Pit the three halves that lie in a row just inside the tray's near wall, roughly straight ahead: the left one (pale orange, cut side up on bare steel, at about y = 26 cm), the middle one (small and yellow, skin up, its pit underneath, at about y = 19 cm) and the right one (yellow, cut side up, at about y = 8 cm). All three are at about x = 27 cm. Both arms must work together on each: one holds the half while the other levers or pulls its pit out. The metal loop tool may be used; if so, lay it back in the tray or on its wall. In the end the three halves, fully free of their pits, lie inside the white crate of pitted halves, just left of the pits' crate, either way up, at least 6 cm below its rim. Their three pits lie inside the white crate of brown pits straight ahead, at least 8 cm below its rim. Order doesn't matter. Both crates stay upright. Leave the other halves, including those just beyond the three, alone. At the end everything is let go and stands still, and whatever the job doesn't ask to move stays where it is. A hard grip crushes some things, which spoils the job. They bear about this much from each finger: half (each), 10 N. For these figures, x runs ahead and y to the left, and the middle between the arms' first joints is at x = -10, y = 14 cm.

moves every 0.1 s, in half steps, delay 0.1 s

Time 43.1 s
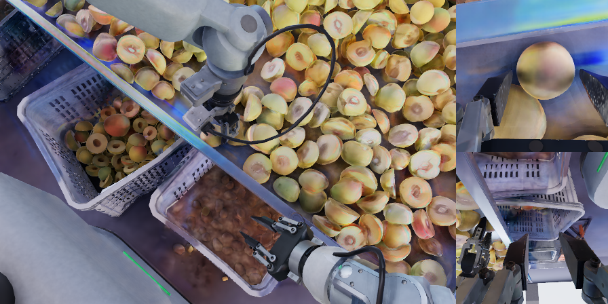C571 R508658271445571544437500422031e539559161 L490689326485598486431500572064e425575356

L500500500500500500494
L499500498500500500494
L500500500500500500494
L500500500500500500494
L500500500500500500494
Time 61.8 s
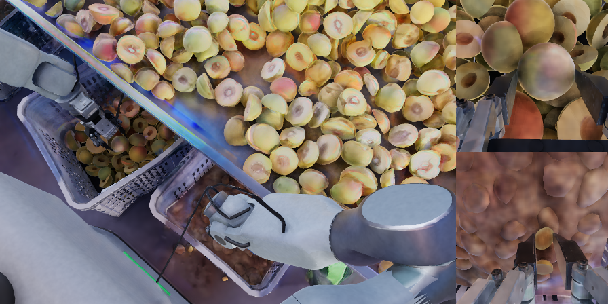C571 R492747285484598513437501422018e557603258 L416758344526594478437500423053e357606352

hold
hold
R498500501500500500516 L500500500502500499523
R498498501500500500516 L500498500500500497523
R500492500500500500512 L500492497499500498517
R500488500 L499488498
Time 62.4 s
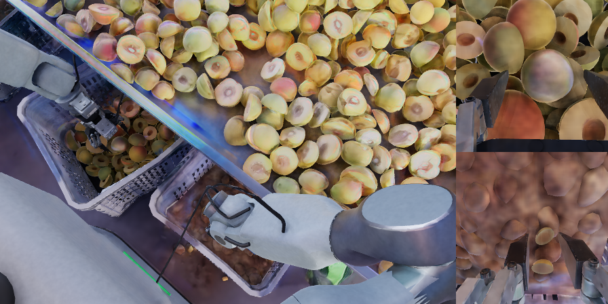C571 R492747285484598513437501422031e558602257 L417758344527594478437500423073e356606352

R500476500 L501462502
R499466498 L500438500e444474462
R497464500 L508426497502504496500
R497466500 L511422492504510495500
R498476501 L512444493502506496500
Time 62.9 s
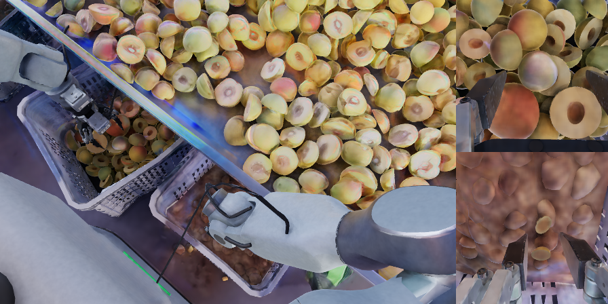C571 R492740285485598513437501422033e558597256 L415746343526594478434500425075e345603343

R500476500 L518444494502510493500
R500472497 L510434490505516494500
R500470497e494464499 L517428490506514491500
R500470497e493462500 L523426491507516490500
R504470495 L518424491507518490500
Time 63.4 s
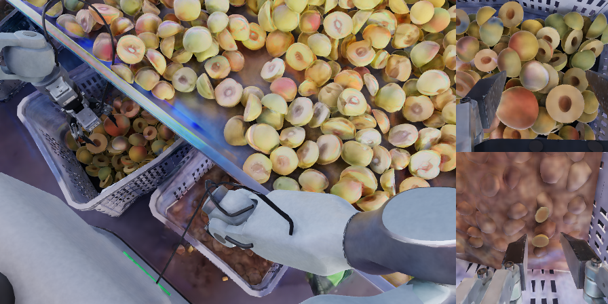C571 R492734285484598514437501423033e559591254 L415731340526594477426504433075e329610326

R502470493 L516422488506520491500
R502482496 L512454496505512494500
R502480496 L512454496505512494500
R504472495e492462496 L506440488505518494500
R505466494e491454494 L510426487507520492500
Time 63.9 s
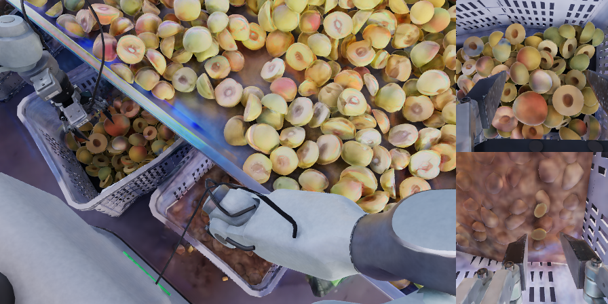C571 R493728284484598513437501422033e558585252 L417716337527593476418510444075e323616315

R504480495 L508454494505512494500
R502478493 L514454495505512494500
R504470492 L516440491505518494500e498490497
R507466492 L521428492507522492500e498486501
R507458490e489448478 L528420491508526494500
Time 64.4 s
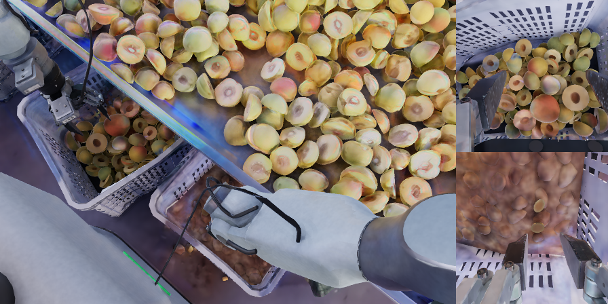C571 R494721283484598514437501422033e557577249 L419701335528593475411516457075e322617311

R508448487e484436472 L543410491510530493500
R510452490 L549416496511528492500
R508460491 L547432500510522493500
R507464490 L544438500507520492500e522470546
R505478494 L527464500506512495500e513476528
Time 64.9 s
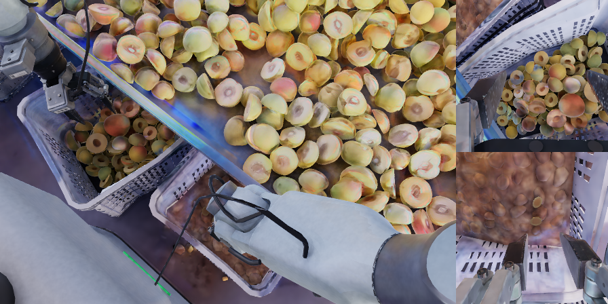C571 R495710281484598514437501422033e555565242 L429682332528593474405522479075e326614319

R507478492e485466486 L530468500506514498500
R507470490e483458477 L541456495505518496500
R510464490 L547446500506520495500
R510464490501502502500 L553456498506520498500
R513464488501504502500 L562462496507520500500
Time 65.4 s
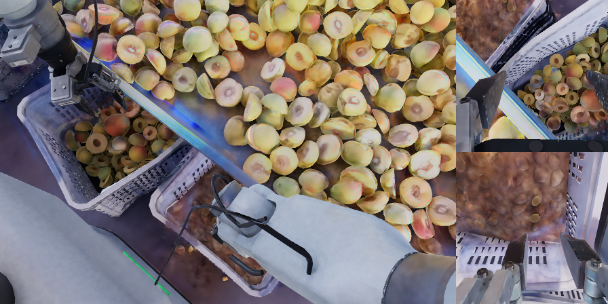C571 R497703279484598514437500422033e553557235 L439671331526593474403525494075e333607331

R512466489 L559468496504518499500
R512468486503504500500e485464459 L562476494504518499500
R513468488503506500500e484466455 L568484494504518502500
R514468485501506502500 L570486491505518504500
R515468487502506503500 L571488492505516504500
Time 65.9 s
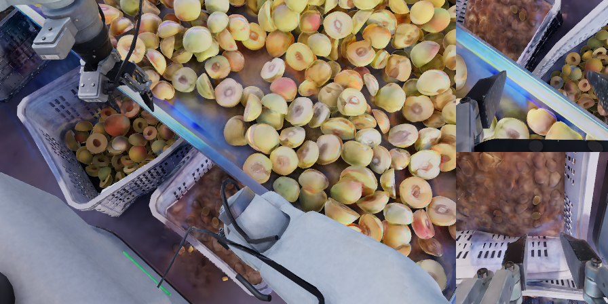C571 R500694276483597516434501425033e550550223 L455665328520594473404524512075e351595347

R517470485502506503500 L572490489502518503500
R515470484503508500500 L572490489502518503500e601436535
R510482490e485482469 L545494497502510503500e561446515
R509482488501504502500e484482465 L542494499504510505500
R514476485502506503500 L558494494502514503500
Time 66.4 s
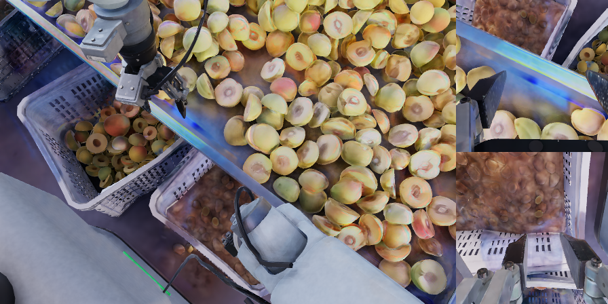C571 R503688273483597519430501428033e548546209 L470663325513595473405520526075e373583356

R518470484504508505500 L572492489502518503500
R518470484504510505500 L572498487502516506500e607448503
R519470486504510502500 L573504484502518506500e612446494
R518470484504508502500 L567506490503518508500
R518470484504508502500 L565512487500516507500
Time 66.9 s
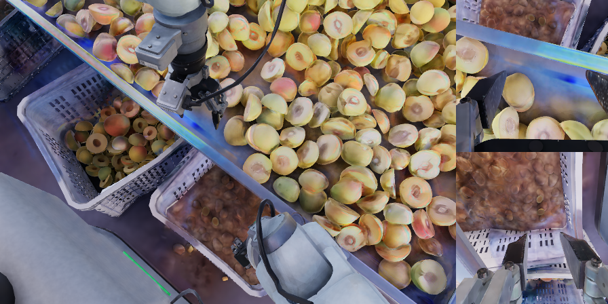C571 R508681270481596523426501433033e544544193 L487663321503596473410514541075e399573358

R518470484504510502500 L566520481499516508500
R518472484504510502500 L565524480498518511500e614480473
R518472484504508505500e460492443 L566526478498518511500e615480464
R518472484504508505500e458492446 L564528485500516510500
R522472486504510502500 L558526484497514510500
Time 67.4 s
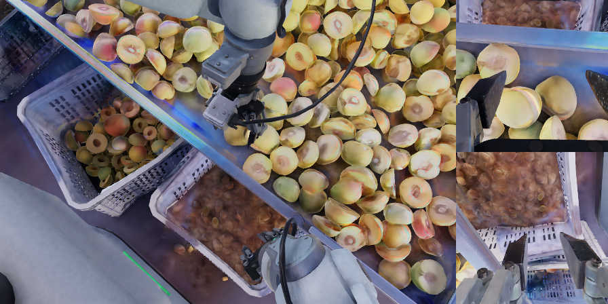C571 R511674265479594527421500439033e537544178 L503668314489595472417507556075e427570353

R515480494503506500500 L537518490498508507500
R511484494503504500500 L534514492499508506500e552506476
R510486493503504500500 L533514491499508506500e551506475
R511486494503506500500 L531516492501508504500
R508488494 L523512498500506503500
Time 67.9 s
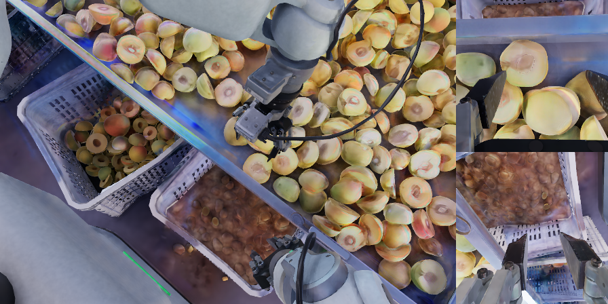C571 R515669263480593530418501443033e530543170 L512672310480594472423503564075e444573347

R505490494 L520508497500504503500
R505492496501502502500 L516508498500504503500
R506494498 L515506497
R506494498 L513506498498504501500
R506494498500502500500 L512504496
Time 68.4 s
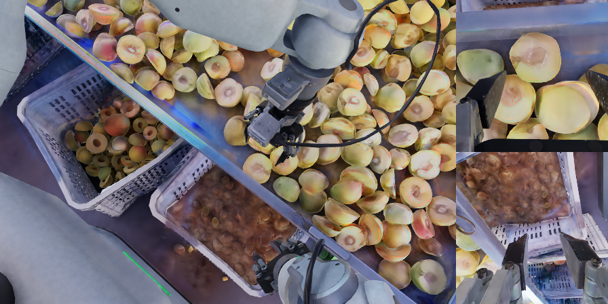C571 R516667262480593531417500444033e527543167 L516674309476593472425501567075e450576344

R506494498500504500500 L513506498500502503500
R506494498 L510504497
R504498499 L507502500
hold
hold
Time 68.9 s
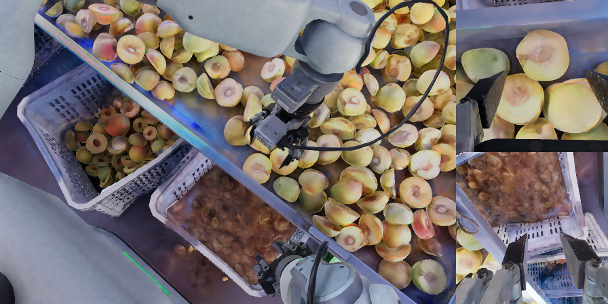C571 R516666262480593531416500445033e525543166 L518675308474593472426500568075e454578342

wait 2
L496514495
L492528486
L485534483
L486530488
L491518494
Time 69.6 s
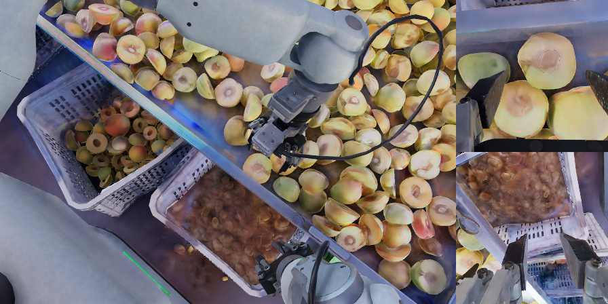C571 R517666262480593531416500445033e525543166 L517680306475593472427500568075e454580342

L492516496
L493518498
L492520496e497520510
L495512496e497518510
L495508494
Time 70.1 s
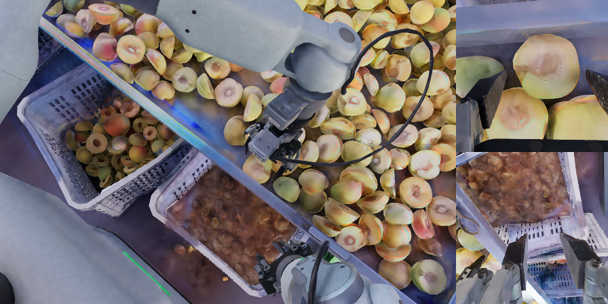C571 R517666262480593531416500445033e525543166 L516684305475593473426500568075e454582343

L496510495
L495514496
L495514496
L493510498
L496506498500500500495
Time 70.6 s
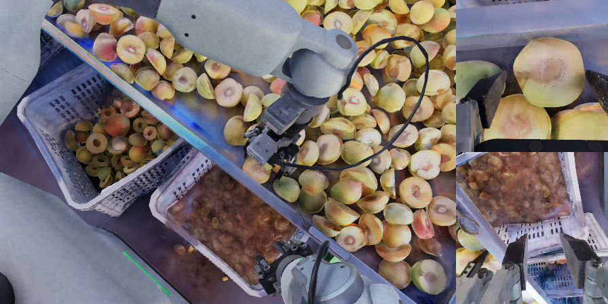C571 R517666262480593531416500445033e525543166 L515686304475593472427500568075e454584344

L498502501500500500495
L498502501500500500494
L498502501500500500494
L498502501500500500494
L498502501500500500494
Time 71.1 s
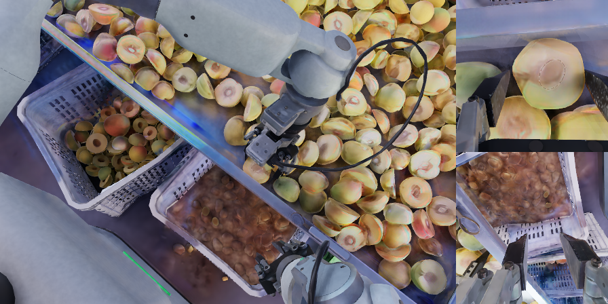C571 R517666262480593531416500445033e525543166 L515687304475593472427500568068e454584344

L497502500500500500494
L500500500500500500494
L500500500500500500494
L500500500500500500494
L500500500500500500495
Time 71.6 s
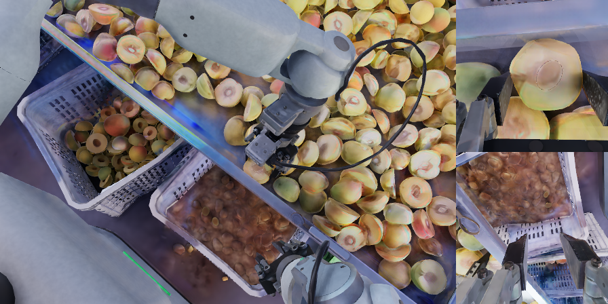C571 R517666262480593531416500445033e525543166 L515687304475593472427500568060e453584344

L500500500500500500495
L500500500500500500507
hold
hold
hold
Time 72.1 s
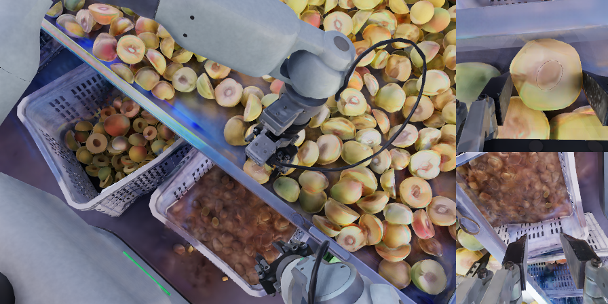C571 R517666262480593531416500445033e526543166 L515687304475593472427500568060e453583344

R486496525504504502500 L500478500
R473494547505508504500 L498458501
R463494557505506504500 L495450506500492500500
R458494558505504504500 L491454512502486499500
R458494558506506505500 L481460521502478499500
R460494557505506506500e520480565 L475464523499474498500
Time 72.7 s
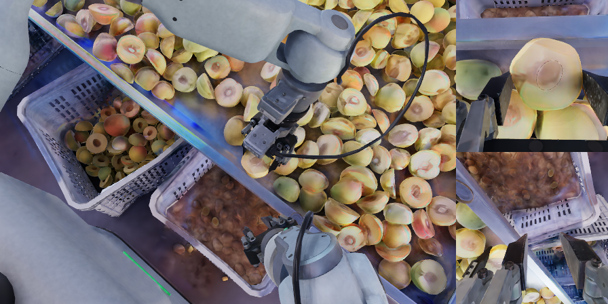C571 R511665275480591537412500453033e533543174 L513678306477593471422500562060e448579346

R463494557504506505500e513474572 L471472529499470498500
R467494559504506502500 L467480529500468500500
R464494559505506504500 L464486532501466502500e440460512
R464494559505506504500 L462488533500466500500e439458508
R465492561507506502500 L459494535503468500500
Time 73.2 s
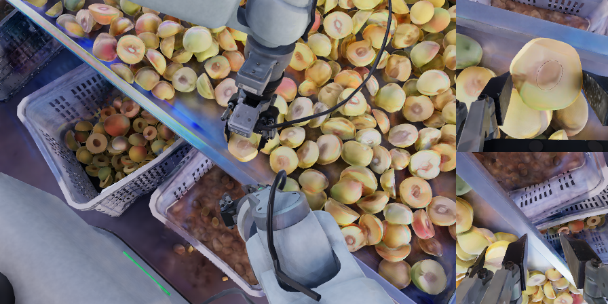C571 R502663289480588542408498460033e537539191 L506673313487593464407501537060e433572352

R464492562507506502500 L458498534501466502500
R465492561505508504500 L460500530500468500500
R465492561505508504500e506498565 L459500533500468500500
R466494562505506504500e508502564 L458498531500466500500
R464494562506506505500 L460498530500466500500e431482501
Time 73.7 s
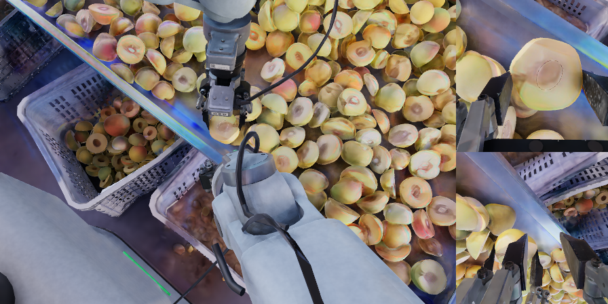C571 R494661304481586548405497468033e537536208 L496672322498593463400500507060e416568355

R468502558505504504500 L461502529500470500500e437486499
R472510553504504502500 L463508530500472500500
R477520549 L466516528500474500500
R479528545 L468522524500478500500
R482534543 L473530517500486500500
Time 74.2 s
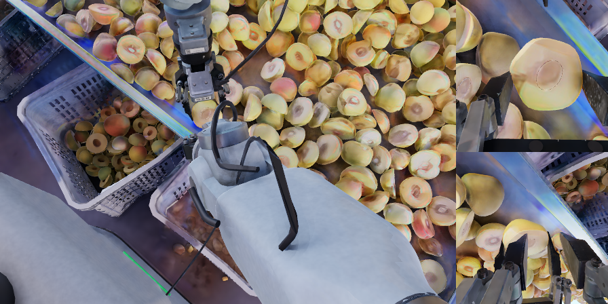C571 R487664318481584551404496472033e536537226 L487675329508593464402501480060e401567356

R482536543e519536566 L477536517500490500500
R484532539e524542557 L486534511498492501500
R483526535 L489530506
R487522527 L495522504
R493512518e519526519 L498512504
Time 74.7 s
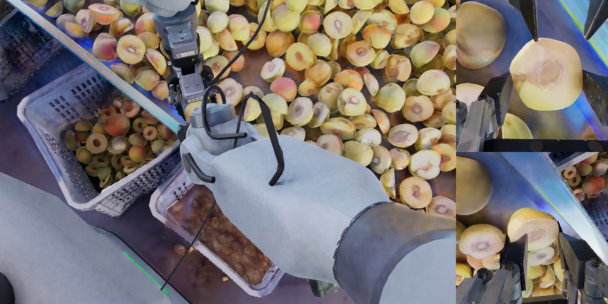C571 R484672327481584551404496472033e539544240 L483682332510593464404500473060e397570357

R495508514e526530511 L500508503
R492508516 L500510503
R493510515 L500510503
R494508512 L501508502
R494506512e520526507 L501506502
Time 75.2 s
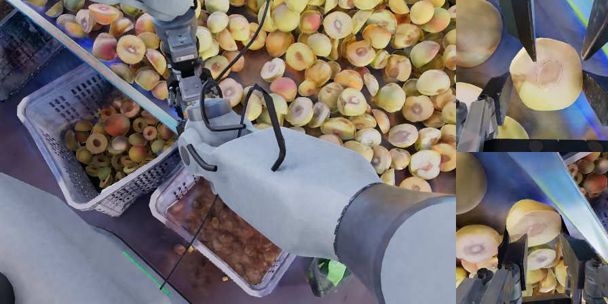C571 R483675330481584551404496472033e541549245 L483685332510593464404500473060e397571358

R494506512e525532507 L501508502
R494506512 L501508502
R496504508 L501506502
R499502506
Re509510498
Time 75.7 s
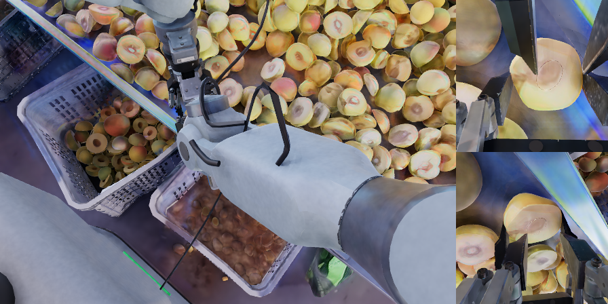C571 R482677333481584551404496472033e544553247 L483687333510593464404500473060e397572358

Re510510497
hold
hold
hold
R502502503499500498500
R504506505496500498500
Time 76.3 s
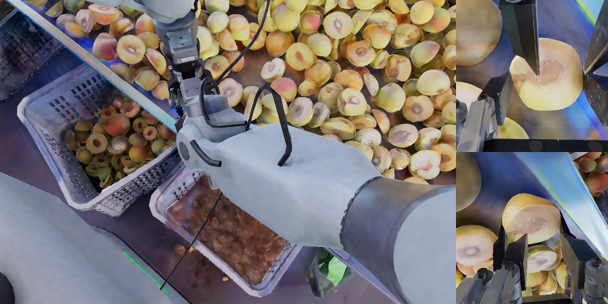C571 R482677333481584551404496472033e545555247 L483687333510593464404500473060e398572358

R502506503
R500508503497500500500e515522504
R501512502494500499500e518528507
R502508503
R501504504
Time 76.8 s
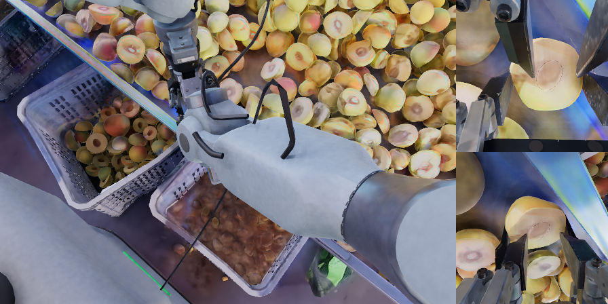C571 R483679334482586548404496472033e547557248 L483687333510593464404500473060e398572358

R500504500
R500504500e514520499
R500506500e517524500
R500506500
R499506498
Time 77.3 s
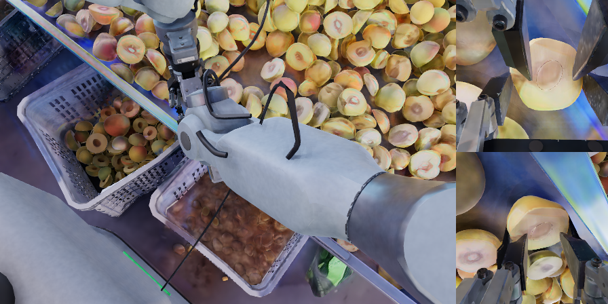C571 R483680334482586548404496472033e548560249 L483687333510593464404500473060e398572358

R502506499
R502506499
R500500500
hold
hold
hold
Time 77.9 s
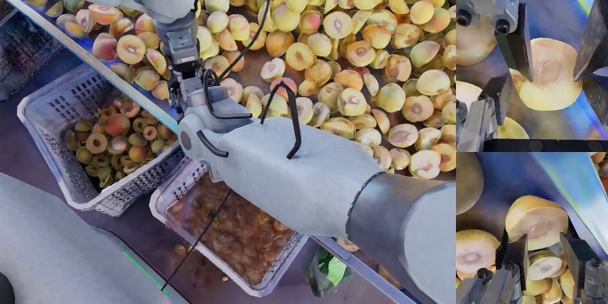C571 R483680334482586548404496472033e549561249 L483687333510593464404500473060e398572358

R500502500500500500495
R500504500500500500495
R497504500500500500492
R497502500500500500493
R496502498500500500495e512516499
R494502499e513520498
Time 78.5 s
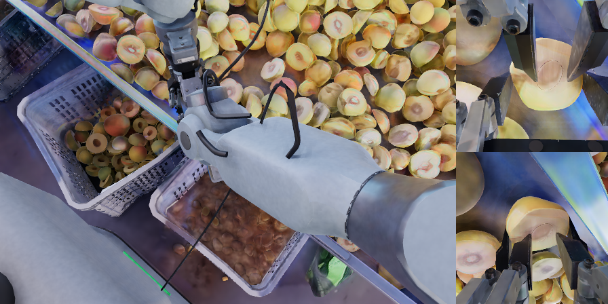C571 R483680335483586548404496472024e549561249 L483687333510593464404500473060e398572358

R493502498
R492502496
R496504498502500493500
R499504498505502484500
R495504496506500481500
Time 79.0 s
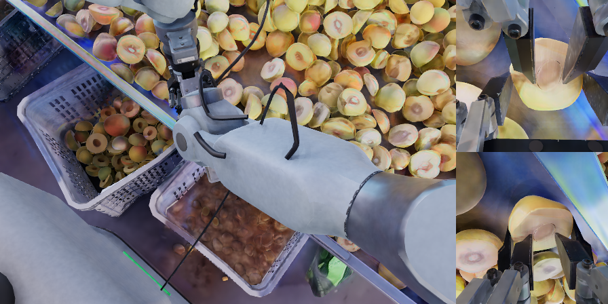C571 R483681335487586550404501473023e549563250 L483687333510593464404500473060e398572358

R496504495506500481500e487512530
R498504497502500489495e506526515
R495506496499500498495
R497502500501500502492
R497502500500500500492
